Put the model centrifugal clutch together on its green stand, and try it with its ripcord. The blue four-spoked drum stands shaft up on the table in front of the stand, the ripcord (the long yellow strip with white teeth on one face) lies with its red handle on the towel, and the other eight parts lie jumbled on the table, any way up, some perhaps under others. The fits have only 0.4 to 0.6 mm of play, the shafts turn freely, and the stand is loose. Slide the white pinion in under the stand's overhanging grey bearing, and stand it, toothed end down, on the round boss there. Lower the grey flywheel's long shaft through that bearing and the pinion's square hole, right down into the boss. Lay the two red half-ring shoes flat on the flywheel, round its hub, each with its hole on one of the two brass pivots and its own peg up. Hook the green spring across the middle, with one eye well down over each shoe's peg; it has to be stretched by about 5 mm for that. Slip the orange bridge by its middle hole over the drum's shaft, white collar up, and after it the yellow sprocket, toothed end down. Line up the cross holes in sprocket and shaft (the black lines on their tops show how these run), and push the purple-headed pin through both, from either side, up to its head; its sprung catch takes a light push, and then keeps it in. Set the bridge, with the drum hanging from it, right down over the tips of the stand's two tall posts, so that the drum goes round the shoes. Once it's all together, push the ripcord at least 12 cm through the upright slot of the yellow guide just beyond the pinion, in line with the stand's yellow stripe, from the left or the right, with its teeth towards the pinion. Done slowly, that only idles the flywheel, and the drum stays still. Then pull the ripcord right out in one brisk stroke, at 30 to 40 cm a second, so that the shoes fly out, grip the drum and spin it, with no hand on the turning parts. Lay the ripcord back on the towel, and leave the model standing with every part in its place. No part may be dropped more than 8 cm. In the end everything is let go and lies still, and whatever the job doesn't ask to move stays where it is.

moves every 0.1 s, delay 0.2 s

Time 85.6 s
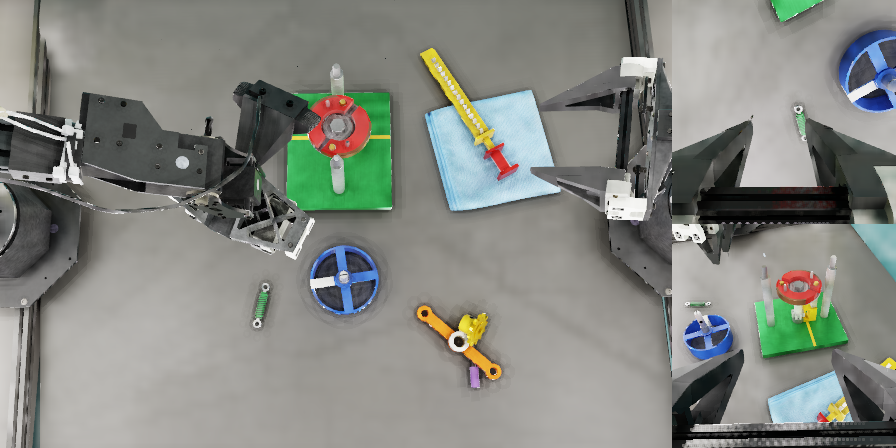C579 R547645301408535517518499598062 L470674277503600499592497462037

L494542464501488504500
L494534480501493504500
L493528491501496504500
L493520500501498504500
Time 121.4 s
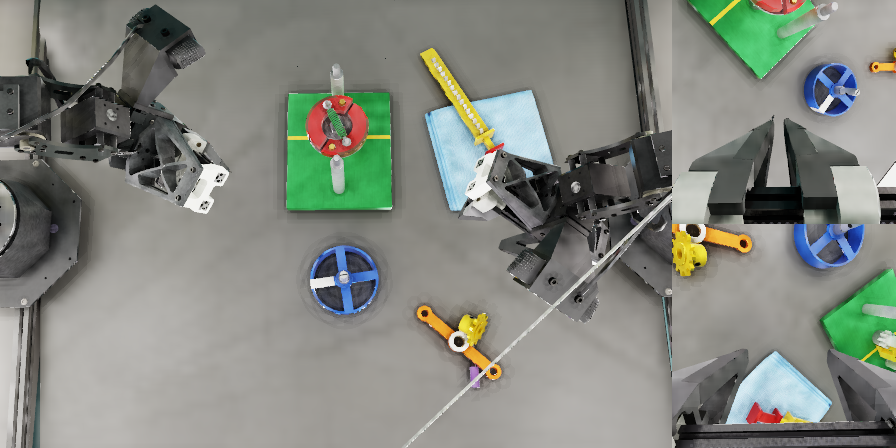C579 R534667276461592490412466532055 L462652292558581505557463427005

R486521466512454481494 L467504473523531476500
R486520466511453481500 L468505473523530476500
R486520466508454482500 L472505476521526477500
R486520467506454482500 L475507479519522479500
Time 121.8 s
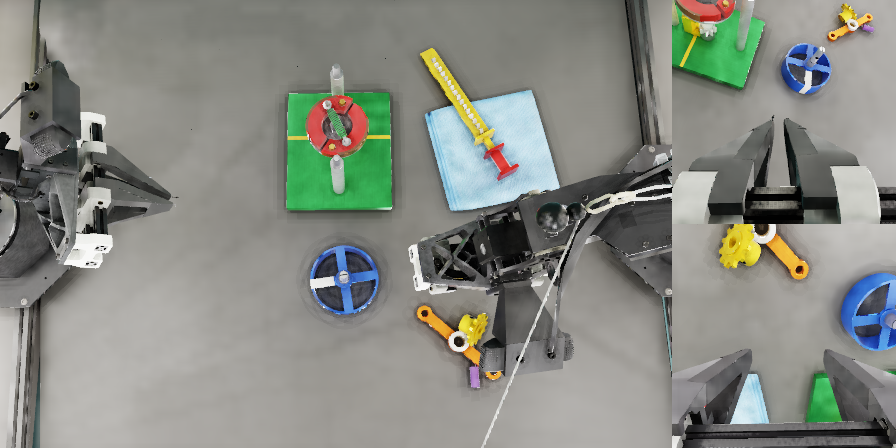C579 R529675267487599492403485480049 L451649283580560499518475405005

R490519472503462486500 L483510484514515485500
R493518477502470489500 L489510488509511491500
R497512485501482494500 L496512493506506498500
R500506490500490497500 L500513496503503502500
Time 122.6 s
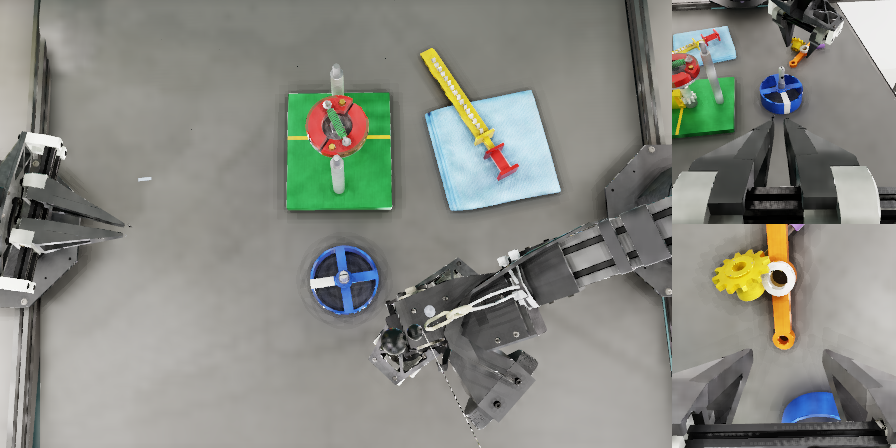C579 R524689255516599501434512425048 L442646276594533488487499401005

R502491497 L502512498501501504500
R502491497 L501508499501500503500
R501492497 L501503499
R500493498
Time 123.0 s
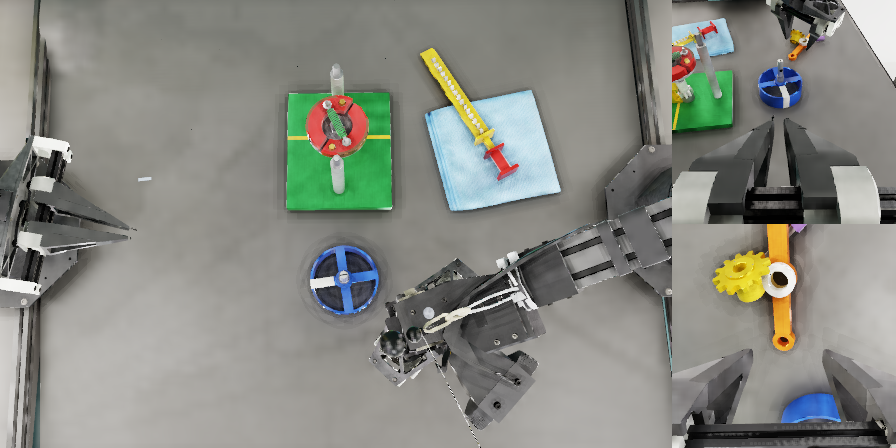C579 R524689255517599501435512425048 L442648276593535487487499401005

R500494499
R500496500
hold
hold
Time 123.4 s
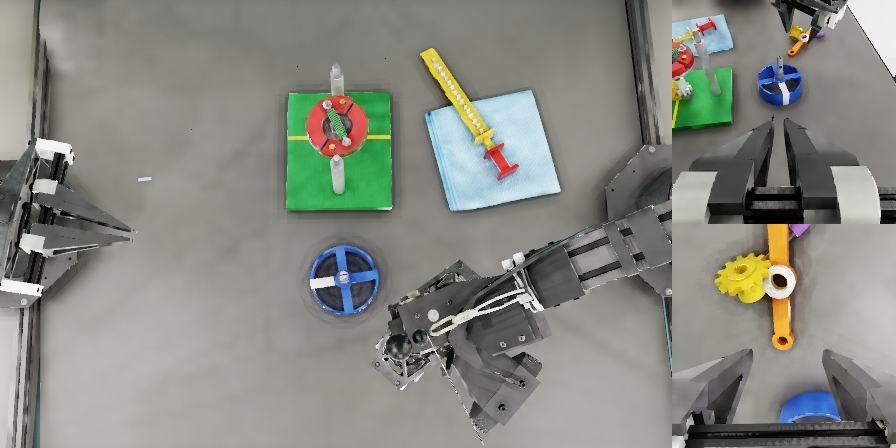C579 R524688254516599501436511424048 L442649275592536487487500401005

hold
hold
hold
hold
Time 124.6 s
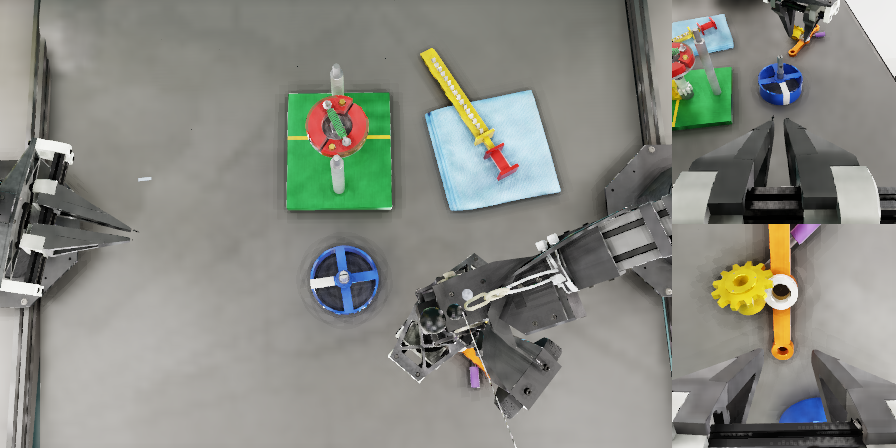C579 R527692254503600492436495423029 L442649275592536488487499401005

R503515502
R503514501500501498500
R502512501
R502513501
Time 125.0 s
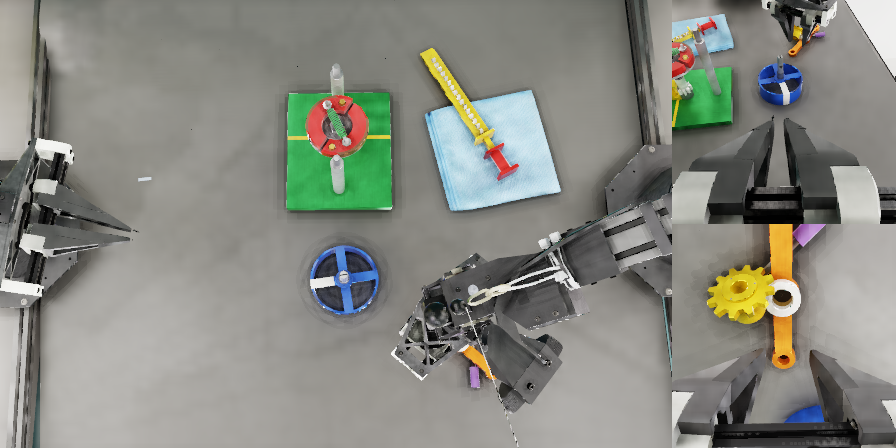C579 R527694254501600491436494424029 L442649275592536488487499401005

R502514501
R503514500
R503515501
R504514500
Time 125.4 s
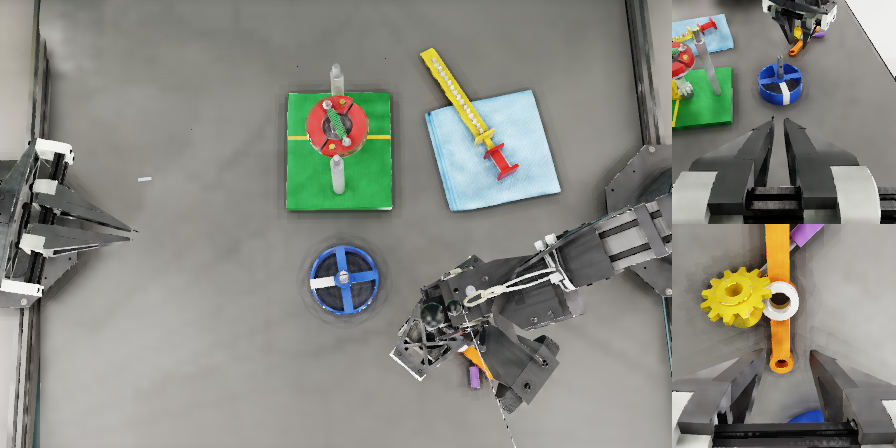C579 R526696254501600490436493424029 L442649275592536488487499401005

R503512501500501499500
R503510501
R503510502
R504508502
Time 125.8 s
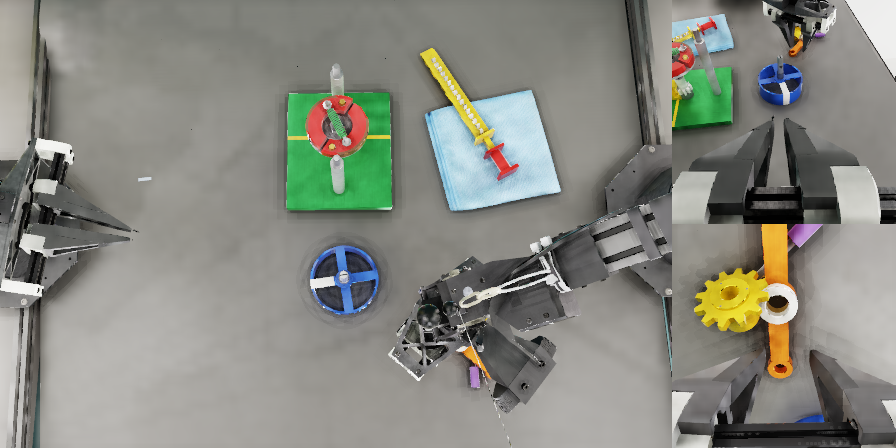C579 R526697254500600490435492424029 L442649275592536488487499401005

R504509502
R504508502
R504508502
R503506502
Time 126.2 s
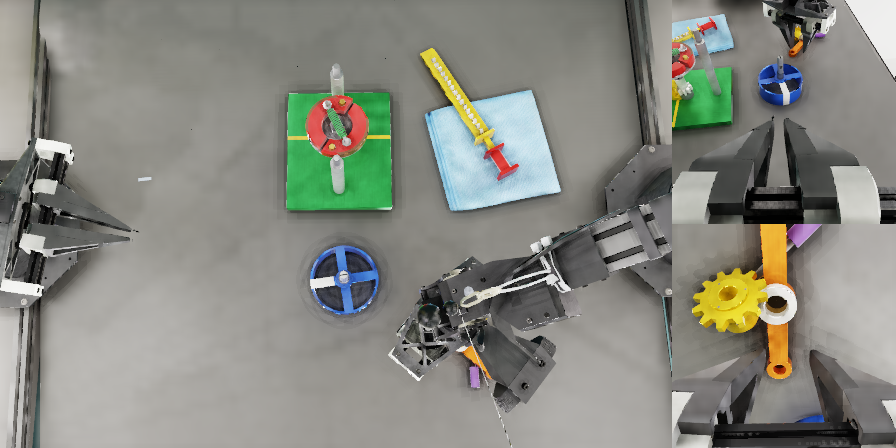C579 R526698254500599490435492424029 L442649275592536488487499401005

R502504502
R501502501
hold
hold
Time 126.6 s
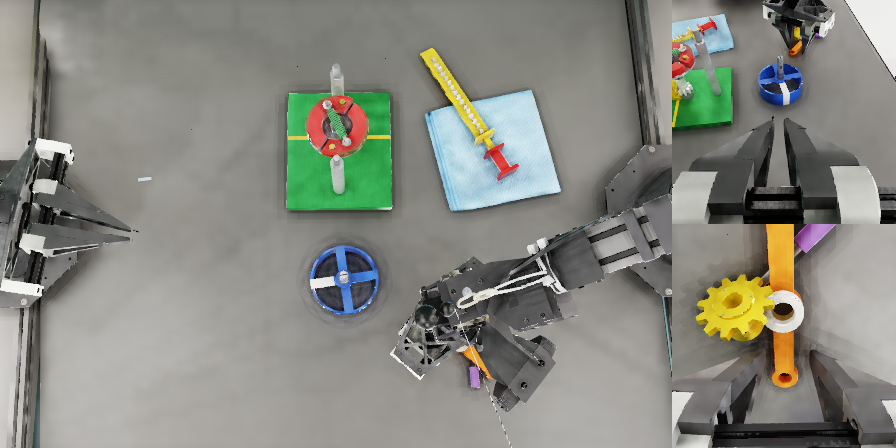C579 R527700254501600490435493424029 L442649275592536488487499401005

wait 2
R499500500500500500471
R500500501500500500471
R499499500500500500485
R499499500500500500487
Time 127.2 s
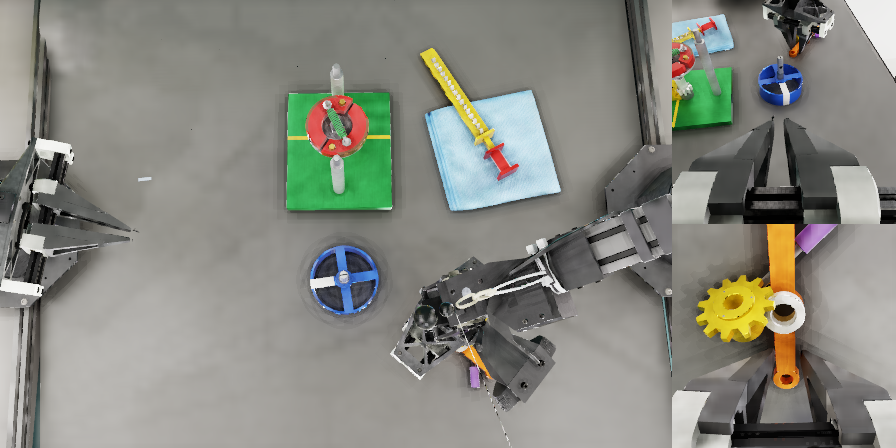C579 R527700254502600490435494424014 L442649275592536488487499401005

R499500501500500500487
R499500500500500500487
R493497498
R487493497500500501490
R484487497
R484483498
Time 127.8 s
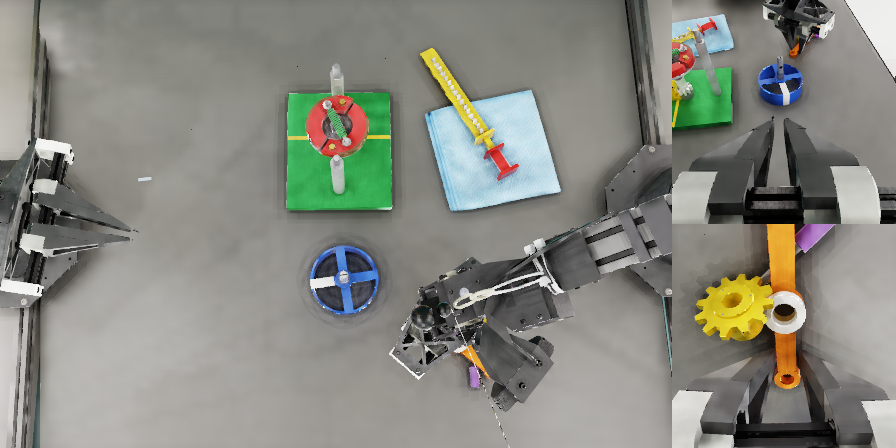C579 R526699254502600490435494424013 L442649275592536488487499401005

R488472498500501502490
R490462498500501503490
R495465499
R496472498499500502490
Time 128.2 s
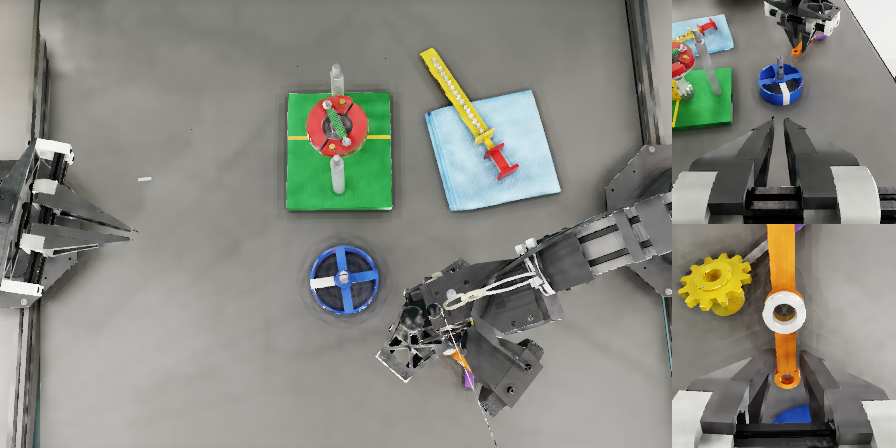C579 R522693254502600491435495424013 L442649275592536488487499401005

R499486498
R499494498500500500490
R498495498
R498495499
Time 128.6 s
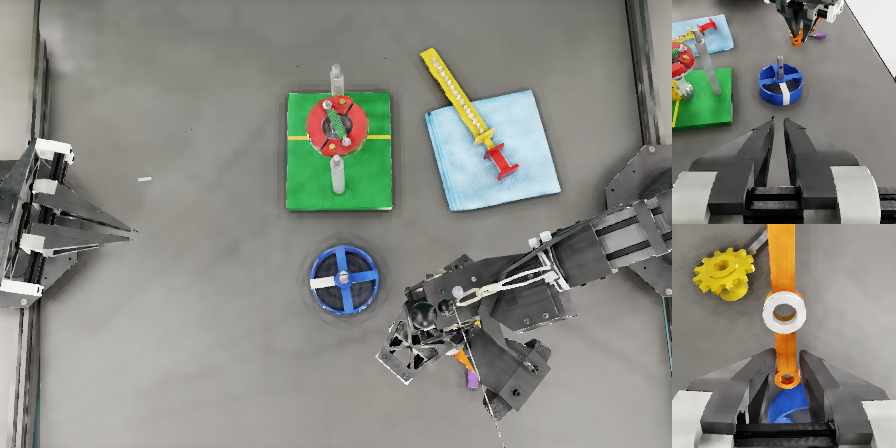C579 R522688254502600491435495424013 L442649275592536488487499401005

R497495498
R497495498
R498496499
R497495499
R498496498
R498496498
R499497499
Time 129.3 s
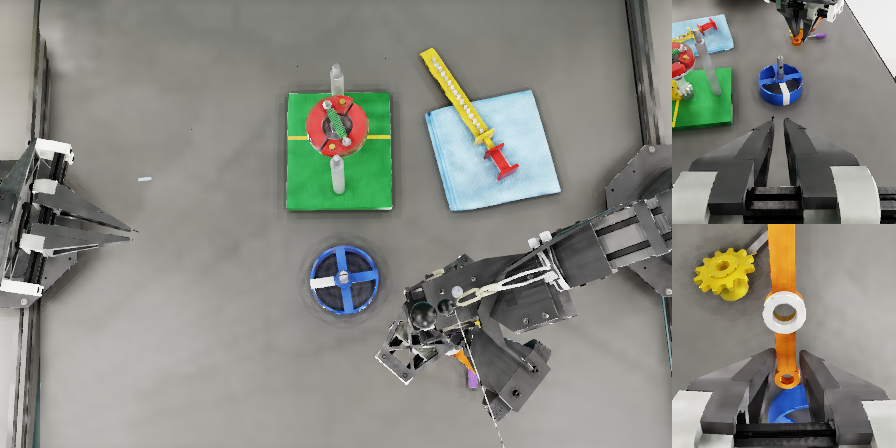C579 R522688253503600491435495424013 L442649275592536488487499401005

R499497499
hold
hold
hold
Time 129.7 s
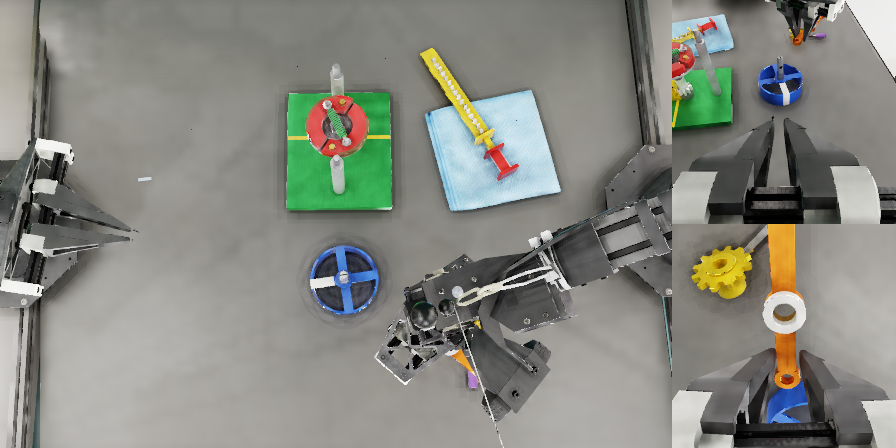C579 R522687253502600491435494425013 L442649275592536488487499401005

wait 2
R494499506501505499490
R488498513502511497490
R474489527503524497490
R463481539504535496490
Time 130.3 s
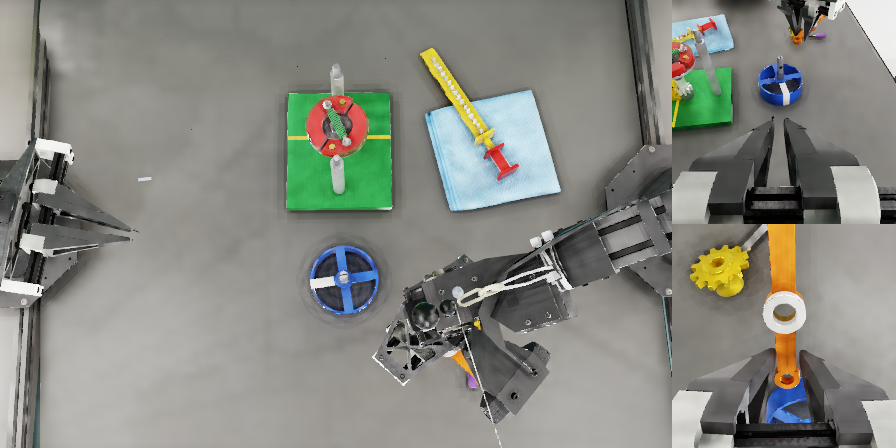C579 R521686253501600491432494427013 L442649275592536488487499401005

R455474549505543497490
R453472553505545496490
R458479547505539497490
R466488541505532498490
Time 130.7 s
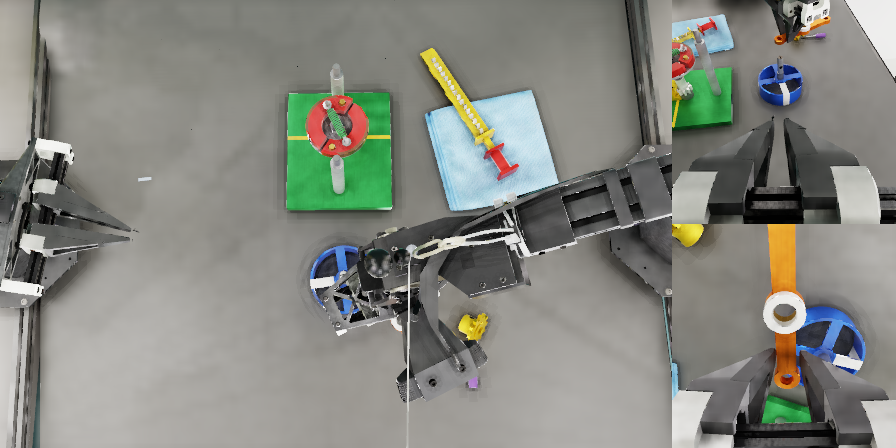C579 R505676267501600496405499469013 L442649275592536488487499401005

R478498526503520499490
R488505515501511500490
R495507507501504500490
R497506505
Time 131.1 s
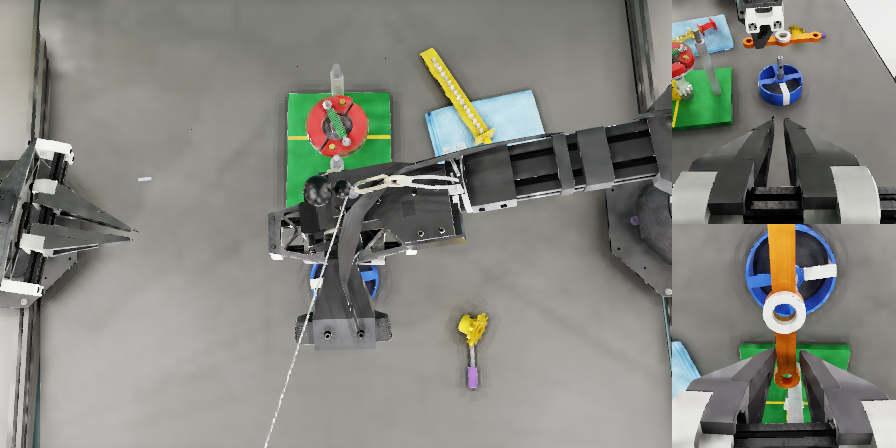C579 R496672277501600500400501498013 L442649275592536488487499401005

R498505504
R498505503
R498505504
R499505503
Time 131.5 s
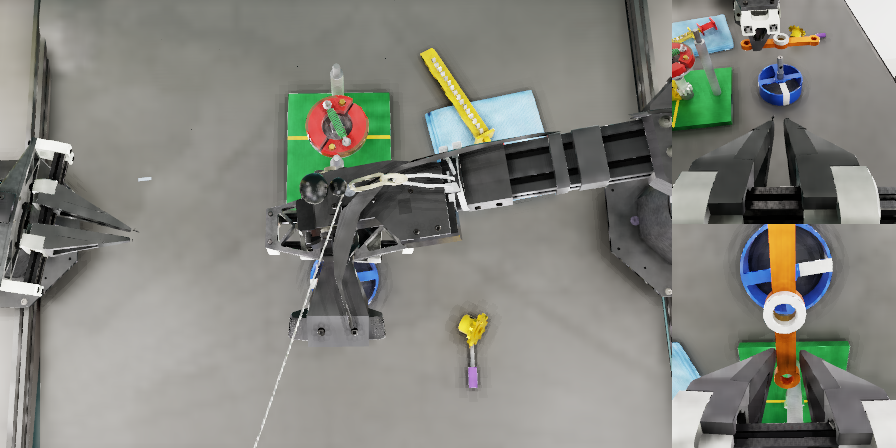C579 R496672277501600500400501499013 L442649275592536488487499401005

R499504503
R499501502
R499501502
hold
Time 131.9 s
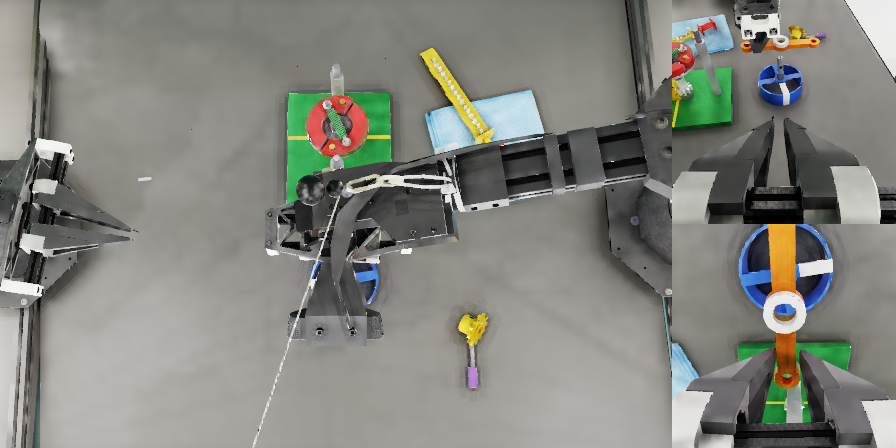C579 R496673278501600500400501499013 L442649275592536488487499401005

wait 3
R500501499
R500503500
R501508500
R501511500499500501490
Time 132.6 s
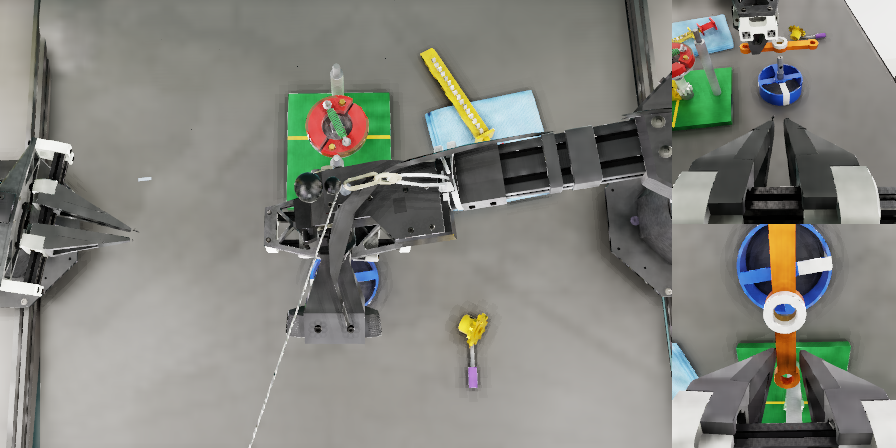C579 R495674278501600500400501499013 L442649275592536488487499401005

R503513500
R504512499
R504510499
R505508500
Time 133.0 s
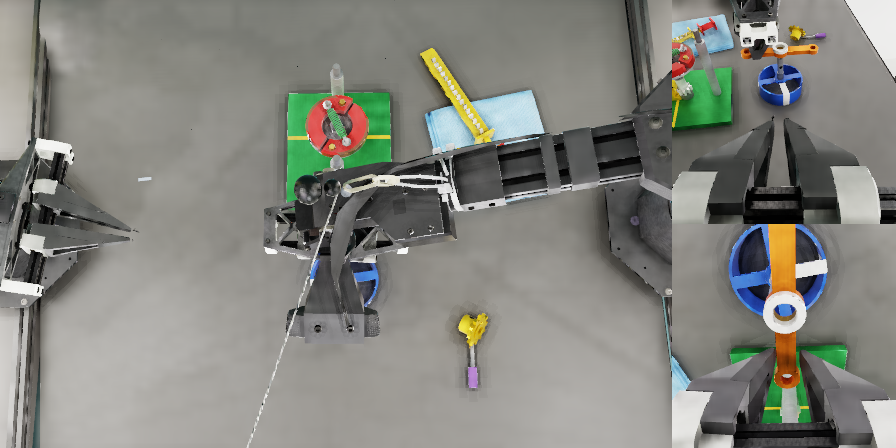C579 R495676278499600500400499500014 L442649275592536488487499401005

R505505500
R504505499
R505505499
R503503500
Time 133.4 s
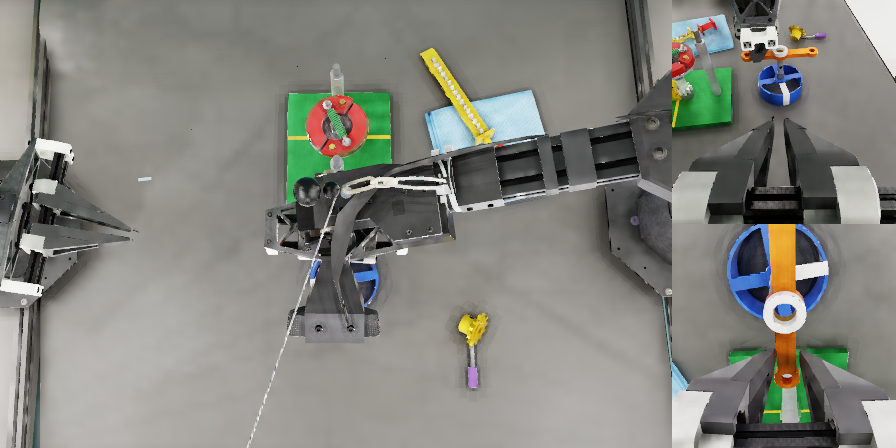C579 R495677278499600500400499500014 L442649275592536488487499401005

R502501500
hold
hold
hold
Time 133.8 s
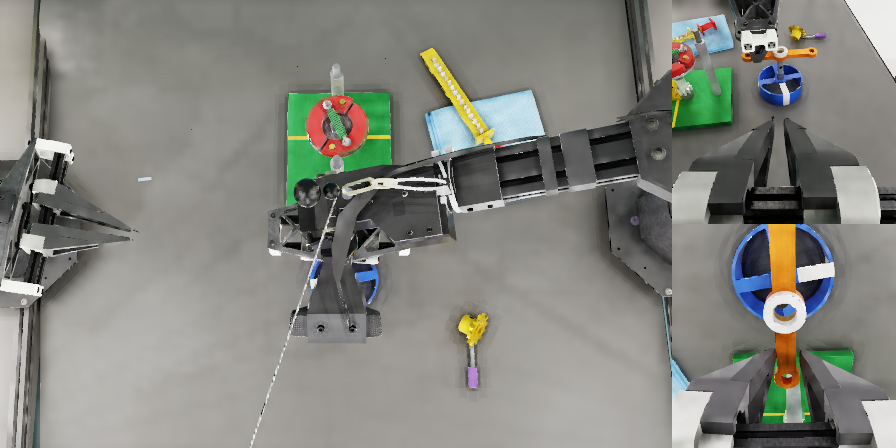C579 R496678278500600500400500500014 L442649275592536488487499401005

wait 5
R500500500
hold
R500502500
R500503500500500499490
R501504499
R501505500500500498490
R501506499
R500506500
R499506499
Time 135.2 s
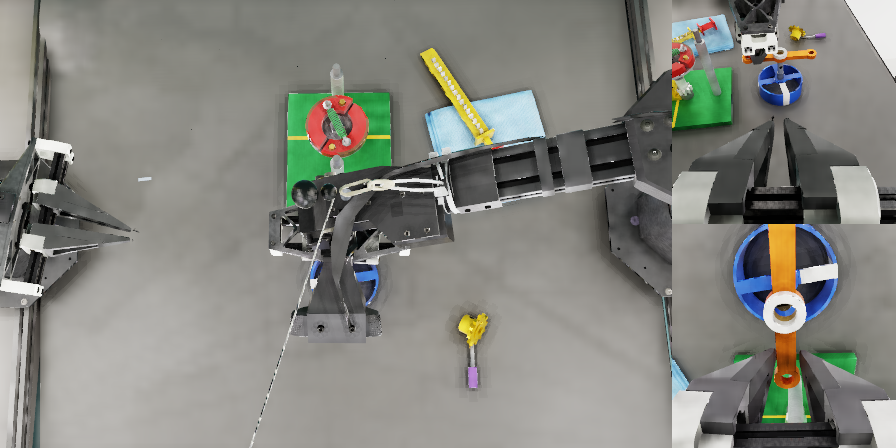C579 R496680278501600500400501500014 L442649275592536488487499401005

R500507500
R500508499
R500509498500499500490
R500508499
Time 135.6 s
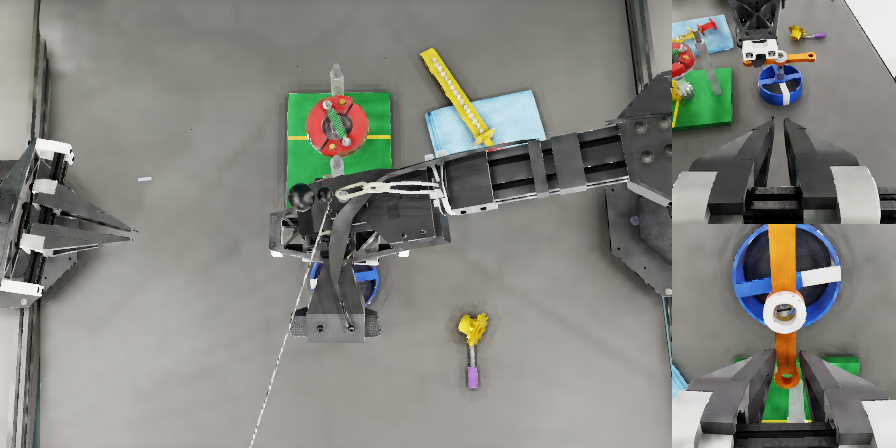C579 R496681278502600500400502500014 L442649275592536488487499401005

R500508499500499501490
R500508499
R499507499
R500508499
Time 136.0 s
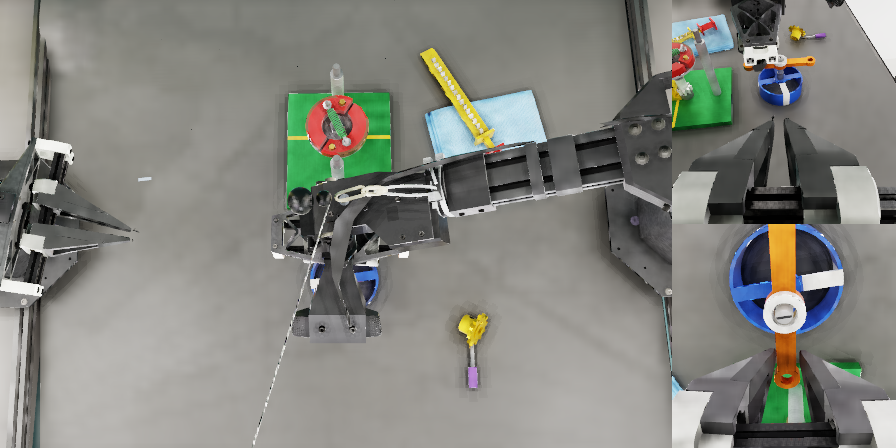C579 R496684278501600500400501499014 L442649275592536488487499401005

R500509499500499501490
R500508499
R501507499
R501506499
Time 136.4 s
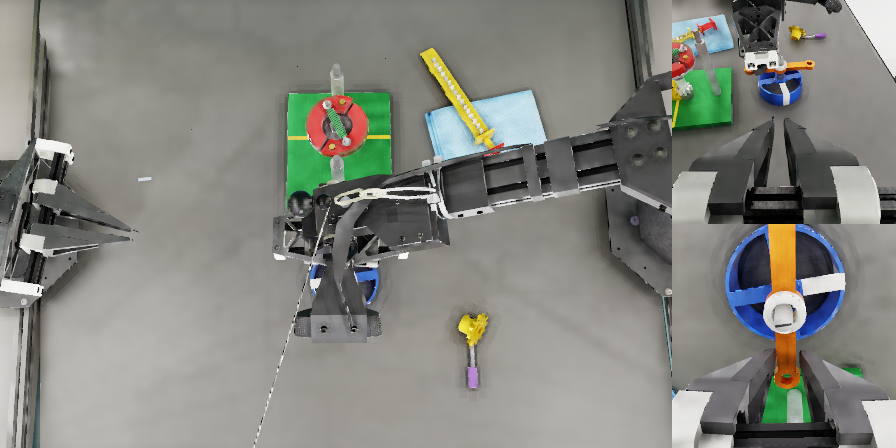C579 R496687278500600500400500499014 L442649275592536488487499401005

R501506499
R500506499
R500507499
R501507499
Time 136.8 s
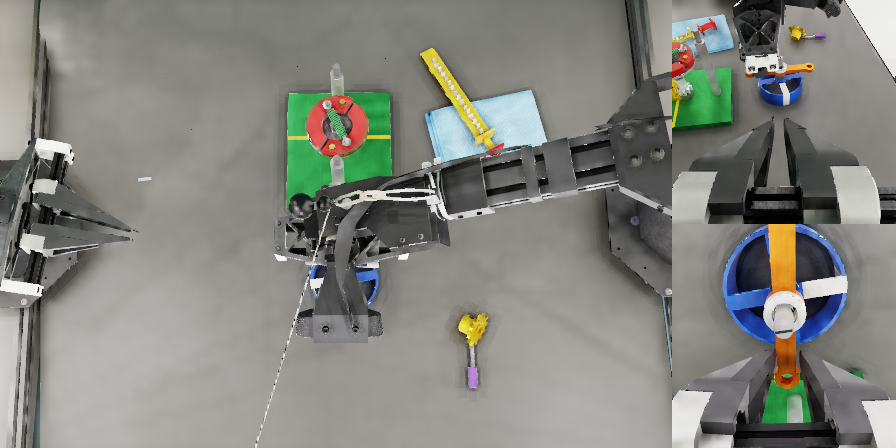C579 R496688278500600499400500499014 L442649275592536488487499401005

R501507499
R500507499
R500506499
R501505499
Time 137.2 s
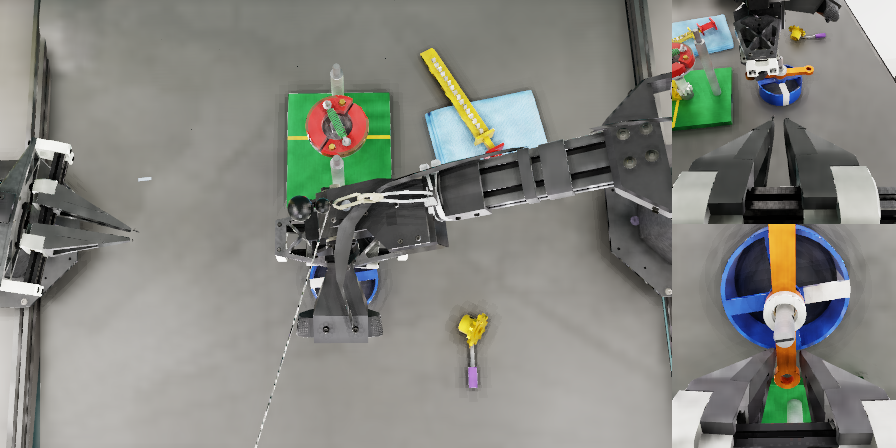C579 R496690278500600499400500499014 L442649275592536488487499401005

R500504499
R500504499
R501505499
R501504499
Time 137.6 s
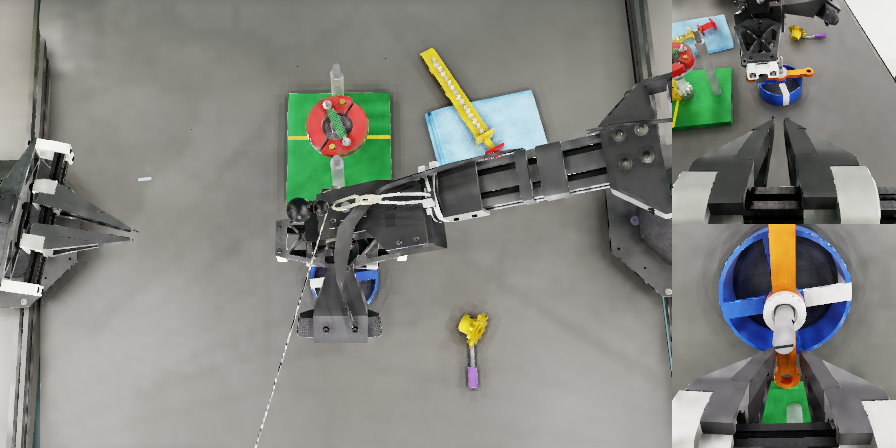C579 R496691278500600499400500499014 L442649275592536488487499401005

R501504499
R500502499
R500503499
R501503498
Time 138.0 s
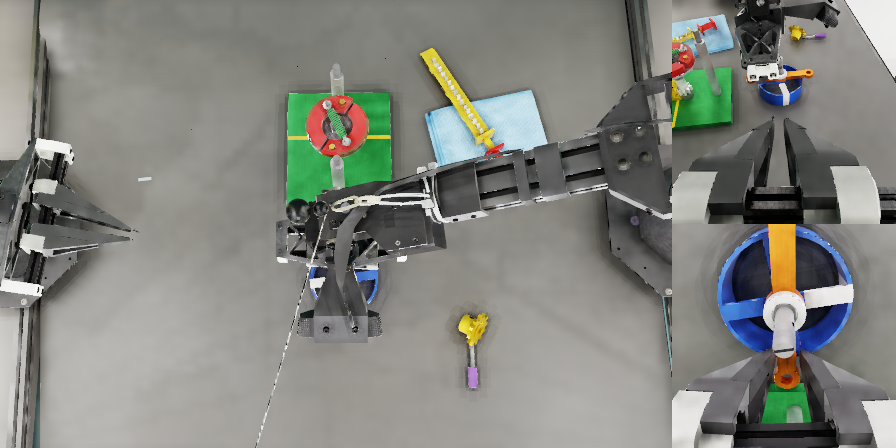C579 R496692278500600499400500498014 L442649275592536488487499401005

R501503499
R501503499
R501503499
R500500500
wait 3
R499499499500500501514
R500500500500500500510
R499499500500500500507
hold
hold
R498498500
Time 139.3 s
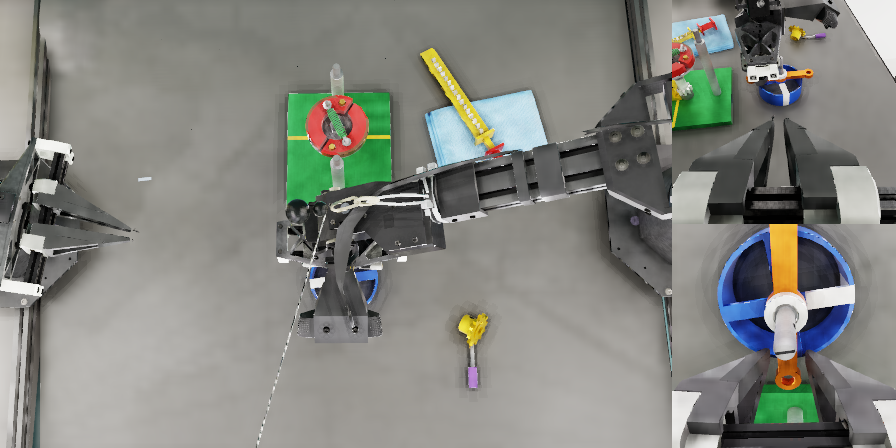C579 R496692278500600499400500498022 L442649275592536488487499401005

R495487499500500503500
R492476499500500505500
R495468499500500503500
R498460499
R500464499
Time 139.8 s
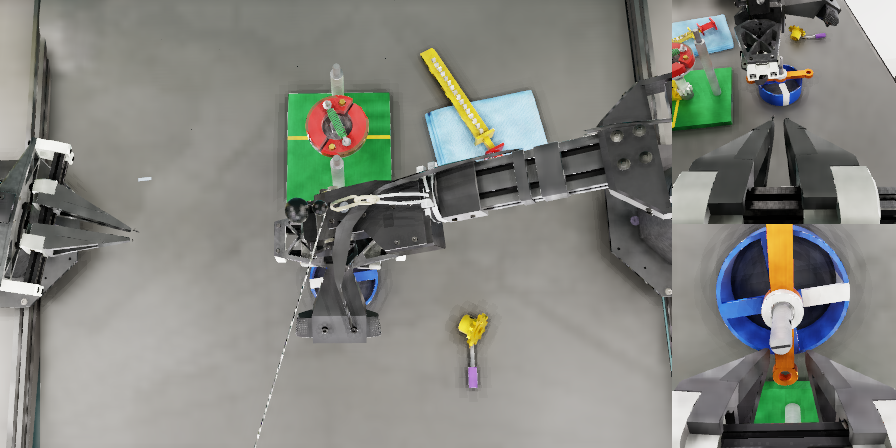C579 R495689278499600499400499498022 L442649275592536488487499401005

R500469499500500501500
R501482500
R501491499500500500500
R500494499
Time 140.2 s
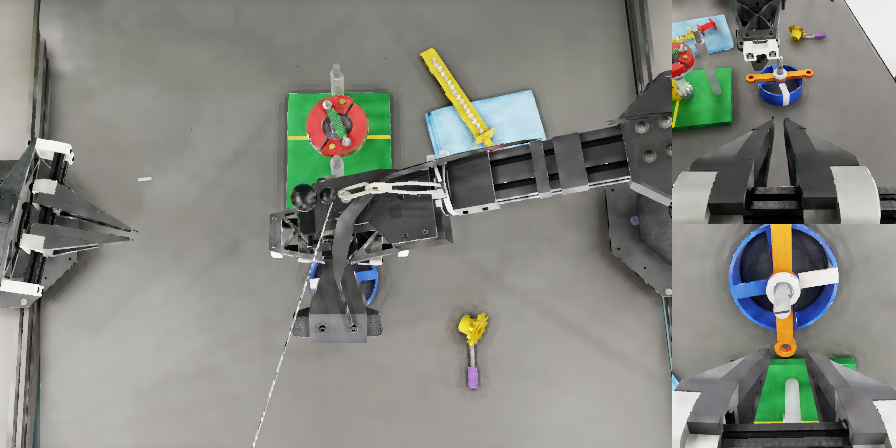C579 R496681278501600500400501498022 L442649275592536488487499401005

R499494499
R499494499
R499494499
R499494499
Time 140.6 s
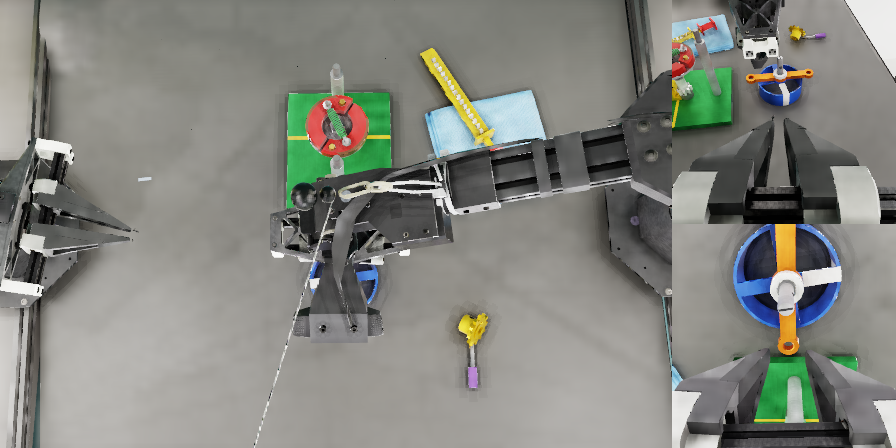C579 R496681278501600500400501498022 L442649275592536488487499401005

R499494499
R499494499
R499495499
R499496499
R499498500
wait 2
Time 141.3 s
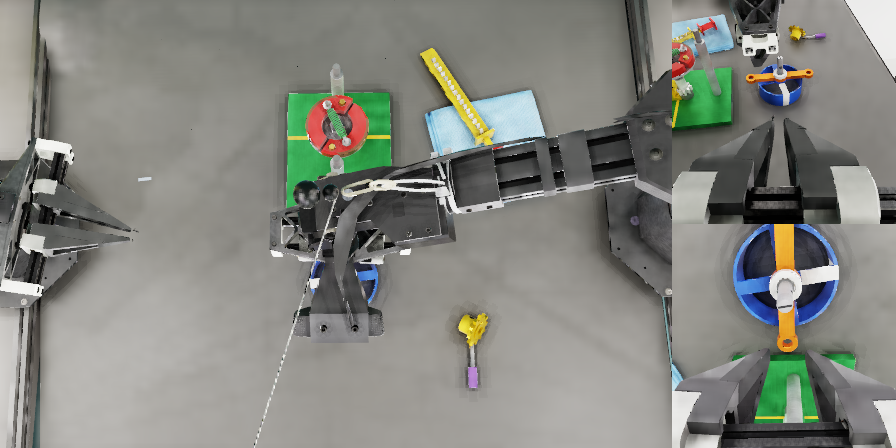C579 R496680278500600500400500498022 L442649275592536488487499401005

hold
R510503497502499499500
R520504495504498498500
R539506490510494497507
R552507486515490496507
R563507481520484498511
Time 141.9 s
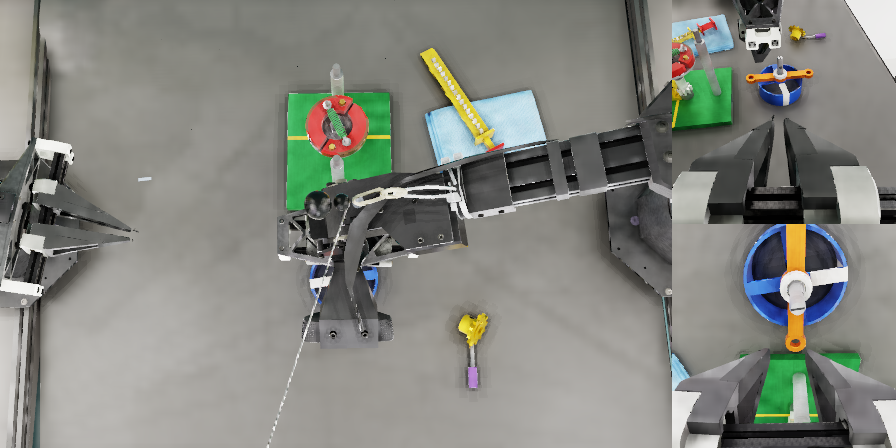C579 R501679277501600505400501496024 L442649275592536488487499401005

R569508478522479499508
R568510477523473502512
R564510477523469505509
R555510476522466508512
